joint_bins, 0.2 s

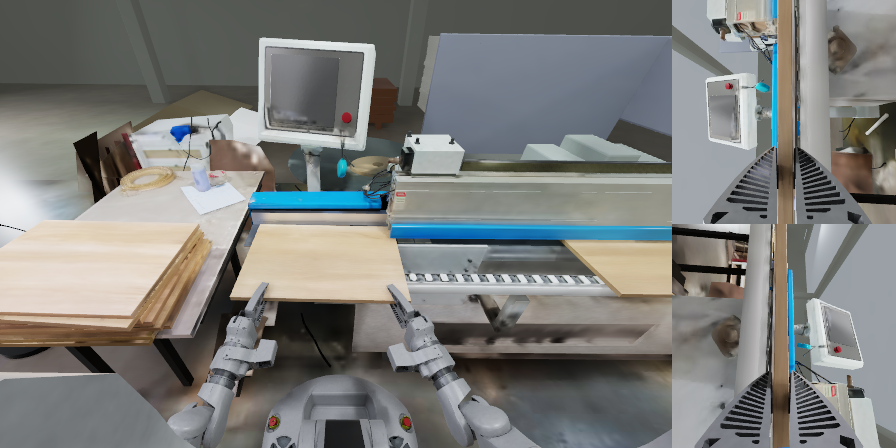R joints -88 -19 -28 -52 -74 3 -52, 302 -142 35, 94 34 8, -8 0 100, 22. L joints 87 23 32 -52 60 3 55, 309 230 34, 98 -18 9, 9 1 -100, 21. Base. Camera -223 26 665, 81 -1 -59, 0 -100 1

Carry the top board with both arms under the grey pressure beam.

128 128 128 128 128 128 128 0 128 128 128 129 128 128 128 0 128 120 128
